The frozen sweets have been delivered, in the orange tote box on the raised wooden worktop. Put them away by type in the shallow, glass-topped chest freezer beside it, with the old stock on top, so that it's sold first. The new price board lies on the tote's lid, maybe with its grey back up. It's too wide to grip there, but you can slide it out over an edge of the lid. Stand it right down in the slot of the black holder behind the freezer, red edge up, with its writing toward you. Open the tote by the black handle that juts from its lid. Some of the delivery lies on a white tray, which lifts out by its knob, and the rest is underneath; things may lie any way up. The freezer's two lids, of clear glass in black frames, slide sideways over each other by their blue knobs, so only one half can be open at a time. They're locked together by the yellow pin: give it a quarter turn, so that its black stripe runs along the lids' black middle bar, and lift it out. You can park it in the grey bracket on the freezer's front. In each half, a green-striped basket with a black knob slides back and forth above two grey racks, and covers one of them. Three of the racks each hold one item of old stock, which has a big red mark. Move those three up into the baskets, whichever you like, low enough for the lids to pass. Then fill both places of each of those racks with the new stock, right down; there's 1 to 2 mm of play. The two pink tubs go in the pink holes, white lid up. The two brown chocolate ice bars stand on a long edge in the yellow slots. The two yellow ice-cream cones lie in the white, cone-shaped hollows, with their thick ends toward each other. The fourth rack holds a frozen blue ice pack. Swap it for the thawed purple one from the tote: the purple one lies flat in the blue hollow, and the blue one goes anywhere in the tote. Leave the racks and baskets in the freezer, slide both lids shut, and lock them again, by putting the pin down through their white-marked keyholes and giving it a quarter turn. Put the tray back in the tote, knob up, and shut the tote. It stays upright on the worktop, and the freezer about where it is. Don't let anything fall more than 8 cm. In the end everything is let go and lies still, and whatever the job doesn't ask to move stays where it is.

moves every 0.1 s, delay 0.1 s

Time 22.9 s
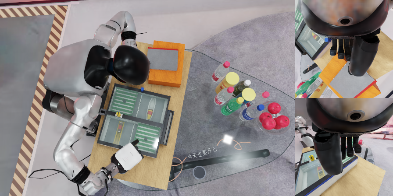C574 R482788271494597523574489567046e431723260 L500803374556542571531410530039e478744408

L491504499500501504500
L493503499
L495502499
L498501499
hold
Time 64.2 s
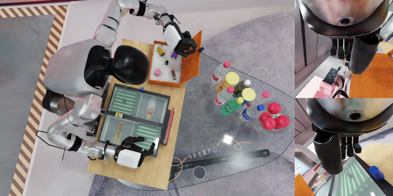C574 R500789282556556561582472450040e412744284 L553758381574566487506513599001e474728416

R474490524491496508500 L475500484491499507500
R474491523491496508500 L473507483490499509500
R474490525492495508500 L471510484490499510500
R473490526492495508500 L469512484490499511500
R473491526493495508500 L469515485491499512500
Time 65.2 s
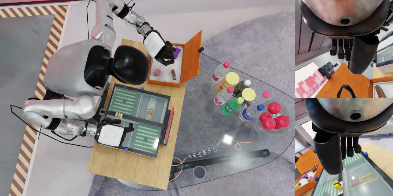C574 R475782303530579553594487468037e401715301 L529765369552580470494539592001e459724419

R481482535500489502500e506470523 L463521484492500515500
R486497529500491504500 L461521482492499516500
R489511523499493506500 L458522480492499518500
R492516516499496506500 L462519482493500516500
R494526510498499508500 L462519481494500517500
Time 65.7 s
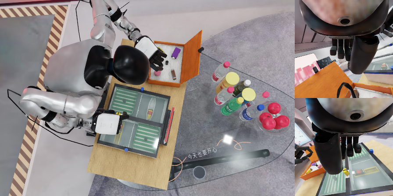C574 R469782313518583553598492480037e402710307 L517771363537584461482547586001e454724419

R497535506498500509500 L459520480494500519500
R498532503499501508500 L462517481494500517500
R495519504500501506500 L461516480494500518500
R494508504501501504500e501503508 L458518479494499520500
R497502504 L463514481495500517500
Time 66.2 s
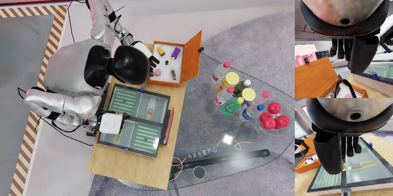C574 R469791313511586550598499480037e401717309 L506778357519588456469548582001e450725418

R498501505 L462514480494499517500
R499500505 L457515478493499520500
R500500505 L461513481494500517500
R499500504 L460512480494501517500
R499500502 L461512480494500517500
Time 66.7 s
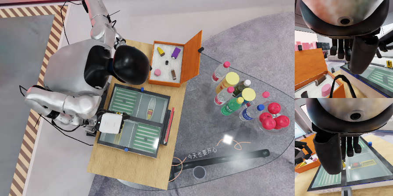C574 R468792314510585551598500480037e401717311 L496783352504587451457546578001e446726417

L461511479493499518500
L470505483495500513500
L473504484495501511500
Re501502506 L474503485495501510500
Re501502507 L473504485495501511500
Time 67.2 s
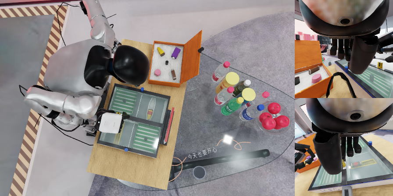C574 R468792314510585552598500480037e401717311 L490787348493584447449543574001e444727416

L474504487496501510500
L476503487496501509500
L476502488496501508500
L477502488496501508500
L477502488497501508500
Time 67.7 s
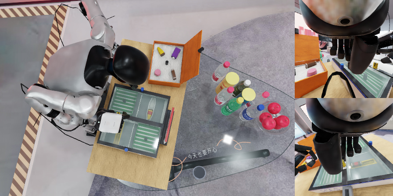C574 R468792314510585552598500480037e402718312 L486789347487582445444540573001e443729415

L478501488497501508500
L480499489497501506500
L482497489497502505500
L484497490497502504500
L484497490497502504500
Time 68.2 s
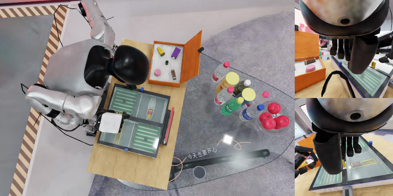C574 R468792314510585552598500480037e402718313 L485790346485582445443538572001e442729414

L484497490497502504500
L484497491497502504500
L487497493498502503500
L492498495
L496498497
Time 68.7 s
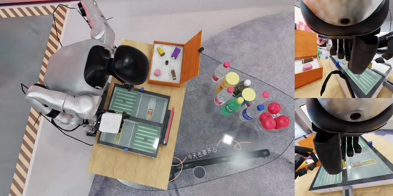C574 R468792314510585552598500480037e402718313 L482789344482580443443538572001e442729414

L498500499
hold
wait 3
R500507500500500501500
R500514500499500503500
R499520500498500504500
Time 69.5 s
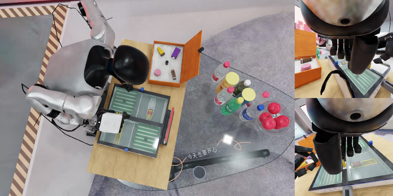C574 R469793314510585552598501480037e402720313 L481789344481580443443538573001e441729414

R496522500498500506500
R496515501499500504500
R497507500
R497503500499500501466
R499501500499499501466
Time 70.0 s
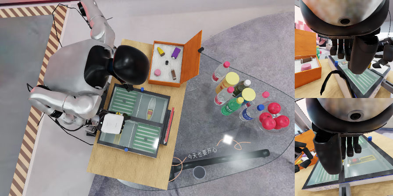C574 R468799314507586551598505479016e402724313 L481789344481580443443538572001e441729414

R499501500499499501489
R499501500499499501489
R500501500499500500489
R499501500500492500490
R499501500500483500490
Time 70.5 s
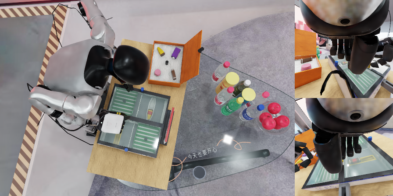C574 R468798314505586550598504482017e402725310 L481789344481580443443538572001e441729414

R499500501501478500490
R500501499500478501490
R500501499500478501490
R500501498500478501490
R500501499501478501490
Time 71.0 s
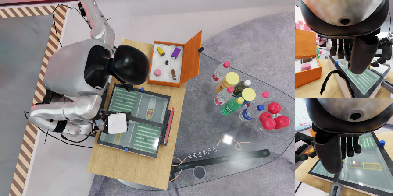C574 R468798314487587548598505518017e403729294 L481789344481580443443538572001e441729414

R500501499501478500490
R500500499501479500490e518513468
R499501499500479501490
R499501499500478501490
R499500499501477501490
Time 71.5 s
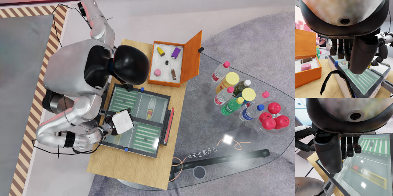C574 R467798315471587540586505552017e412734278 L481789344481580443443538572001e441729414

R499501499501478501490
R500500499501478501490
R500500499501479501490
R500500499501479501490
R500500499501479501490
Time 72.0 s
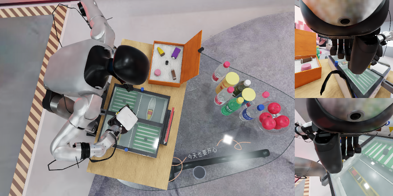C574 R467798315458587527561505579017e426737266 L481789344481580443443538572001e441729414

R500500499501479501490
R500500499501479501490
R500500500501480501490
R500500500501480502490
R498500500500479502490
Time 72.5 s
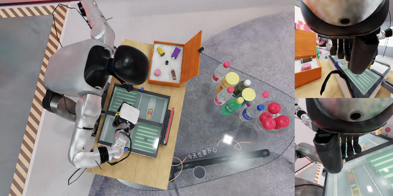C574 R467798315452587510527505596017e442738260 L481789344481580443443538572001e441729414

R497500500501487503490
R498500500501496503490
hold
hold
R501497500
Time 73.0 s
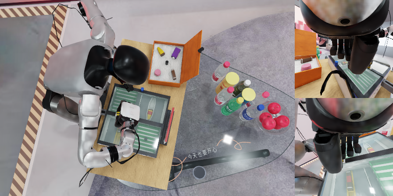C574 R467799315449586505516504599017e449739260 L481789344481580443443538572001e441729414

R501495500
R502492501
R502490501
R501486501
R501483501
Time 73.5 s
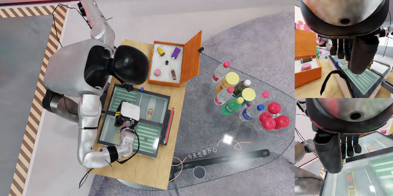C574 R466797315448585505519506598017e449737260 L481789344481580443443538572001e441729414

R501481501
R503481501
R504484501508499501490
R510486502515501502490
R504491504517499498490
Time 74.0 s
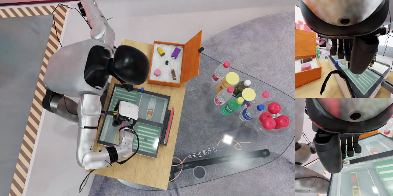C574 R465792315445583509515500599017e448735259 L481789344481580443443538572001e441729414

R493494506516496493490
R482493506505497490490
R479490504496499489490
R485488505493500489490
R492485506490504491490
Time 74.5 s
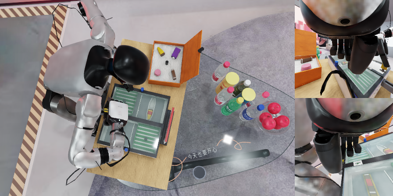C574 R451790318447583514512491599017e438736261 L481789344481580443443538572001e441729414

R489485504487507496490
R490485504490507498490
R502495503495505496490
R503506501497503497490
R501511500
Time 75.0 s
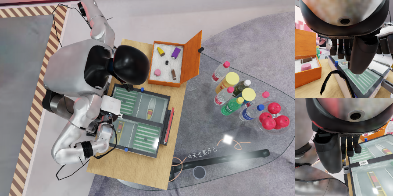C574 R446788319449586507520504598017e426731264 L481789344481580443443538572001e441729414

R501511500
R502511501
R502511501
R501509501
R501507500
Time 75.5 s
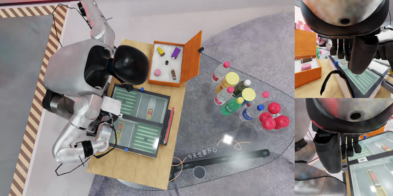C574 R446793319450586506521506598017e426735265 L481789344481580443443538572001e441729414

R502506501
R502507501
R502507501
R502506501
R502503500
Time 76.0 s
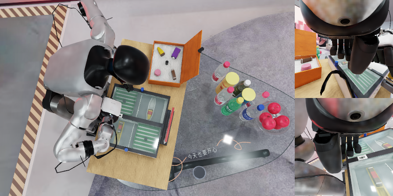C574 R446797319450586506521506598017e426737266 L481789344481580443443538572001e441729414

hold
R502499501
R503498501
R503498501
R502498501
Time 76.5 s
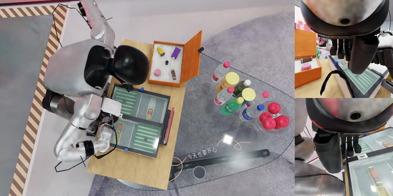C574 R446797319450586506520506598017e426738266 L481789344481580443443538572001e441729414

R502498501
R502498501
hold
hold
hold
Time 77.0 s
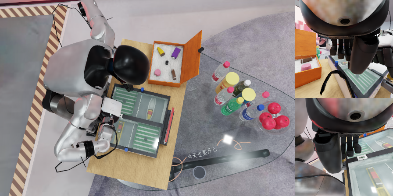C574 R446797320450586507521504598017e427738266 L481789344481580443443538572001e441729414

hold
R499504500501500501490
R499507500503500502490
R498509500502499502490
R496510499
R496508500
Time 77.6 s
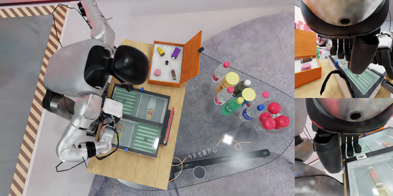C574 R447799320449586509521502598017e428740266 L481789344481580443443538572001e441729414

R496509500
R497509500
R498510499
R499509498
R501507498498502501490
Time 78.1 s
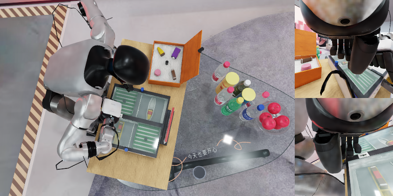C574 R445801320448585509518500598017e428741267 L481789344481580443443538572001e441729414

R502506498498502500490
R503505498498502500490
R503505497497502500490
R504505497498502500490
R504505497498502500490
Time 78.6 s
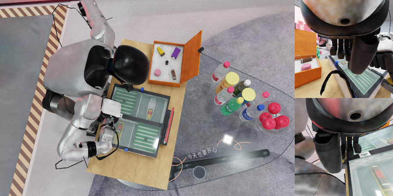C574 R444801321447585509518500598017e428742267 L481789344481580443443538572001e441729414

R503505497498502500490
R504505497497502500490
R504505497497502500490
R504505498497502500490
R504505497497502499490
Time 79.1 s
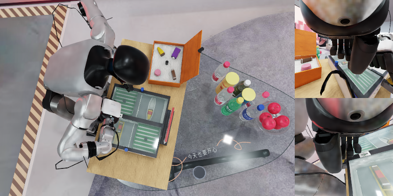C574 R444801321447584510518500598017e428742267 L481789344481580443443538572001e441729414

R503505497497502499490
R504505497498502499490
R505505497498502499490
R504505497497502499490
R504500497497502499490
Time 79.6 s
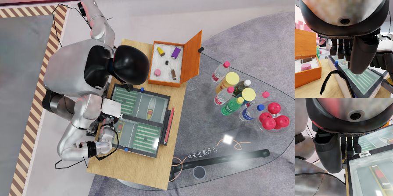C574 R444801321447584510518500598017e428741267 L481789344481580443443538572001e441729414

R505496497497501499490
R505492498
R504489499
R503492500
R503496501
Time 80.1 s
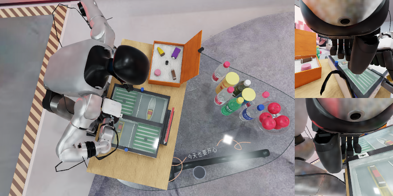C574 R445798320448585508520503598017e428739266 L481789344481580443443538572001e441729414

R503499501
R502499501
R502499500
R503500501
R502500501
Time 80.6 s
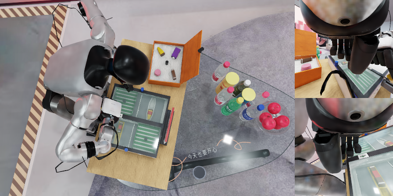C574 R445798320448585508520503598017e428739265 L481789344481580443443538572001e441729414

R502500501
R500502500500501501490
R499504500499501503490
R499507500
R498509499
R498510498
R498511497
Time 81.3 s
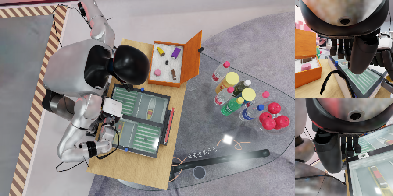C574 R446800321446584509521503598017e429740266 L481789344481580443443538572001e441729414

R498511497
R497511496
R497510496
R499509496497501501490
R501507496497501500490
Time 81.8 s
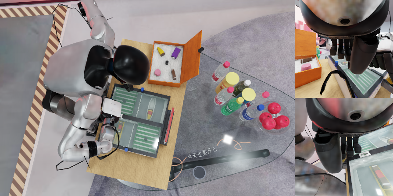C574 R445801321446584509519502598017e429741266 L481789344481580443443538572001e441729414

R501506496
R501506496
R501506496
R501506496
R501506496
R501506496497501500490
R501506496497501500490
R501506496
R501506496497501500490
R501506496
R501506496497501500490
R501506496
R501501496
R501497496
R502492497
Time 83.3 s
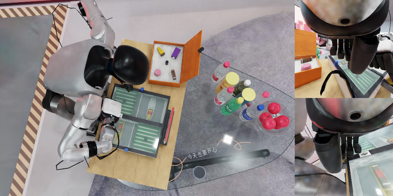C574 R445801320446584508520503598017e428741266 L481789344481580443443538572001e441729414

R504489498
R502492499
R502497499
R502500500
hold
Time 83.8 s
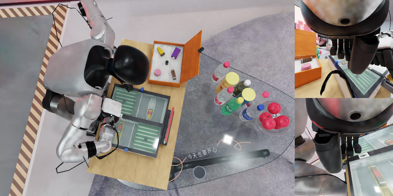C574 R445798320446584507520504598017e429739265 L481789344481580443443538572001e441729414

hold
R500502500499500502490
R499504500499500503490
R499506500
R498509499
R498509498
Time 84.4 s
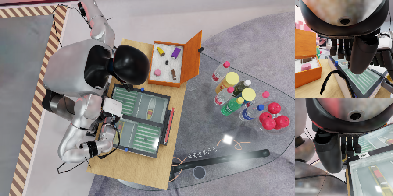C574 R445799321444583508520504598017e430740265 L481789344481580443443538572001e441729414

R498510497
R498510497
R498510497
R498510496
R498509496497501501490
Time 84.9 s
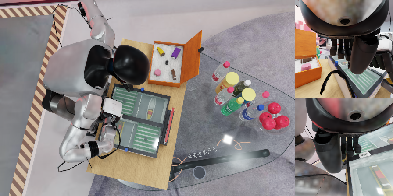C574 R445801321444582508519503598017e430741265 L481789344481580443443538572001e441729414

R500506496
R500506497497501500490
R500506496497501500490
R500506496497501500490
R501506497497501500490
R501506496497501500490
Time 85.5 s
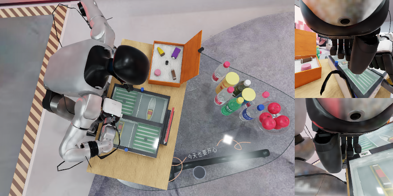C574 R444801321444583508519503598017e430742266 L481789344481580443443538572001e441729414

R500505496497501500490
R500505496497501500490
R501506496
R502506496
R501506496
R500505496
R500505496
R501501496
R501496496
R502492497
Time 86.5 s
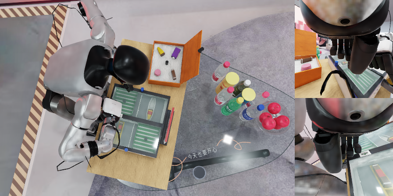C574 R445801321444583507520505598017e429741266 L481789344481580443443538572002e441729414

R502489498
R501492499
R501496500
hold
hold
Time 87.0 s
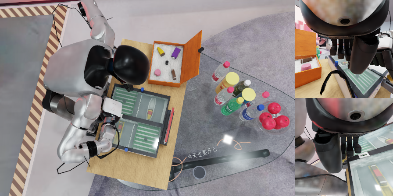C574 R445798320444583507520506598017e429739265 L481789344481580443443538572002e441729414

hold
R499502499
R500503499
R501502499
R502501498
R503500498
R504499498
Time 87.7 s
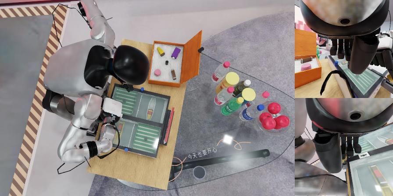C574 R445798320444583507519505598017e430739264 L481789344481580443443538572002e441729414

R506499498
R507499498
R508500498
R507501497
R506501496
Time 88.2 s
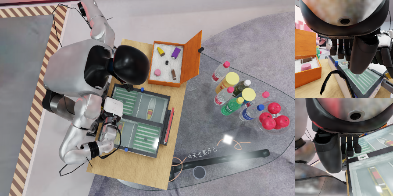C574 R446797320444582507519505598017e431738263 L481789344481580443443538572002e441729414

R508501496
R509501496
R510501496
R507503496
R504504495
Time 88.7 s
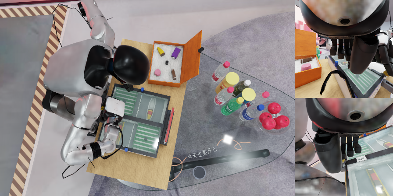C574 R449796320444583508520504598017e433738263 L481789344481580443443538572002e441729414

R498505496
R495506497
R495506496
R493506496
R490507495497498501490
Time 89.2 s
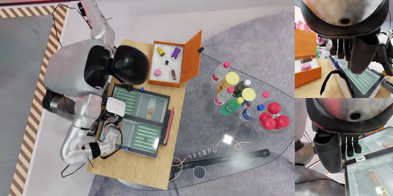C574 R449796321445583510522503598017e432738263 L481789344481580443443538572002e441729414

R490507495497498501490
R491507494496498501490
R492507493496498502490
R493507492496498502490
R493507492496498502490
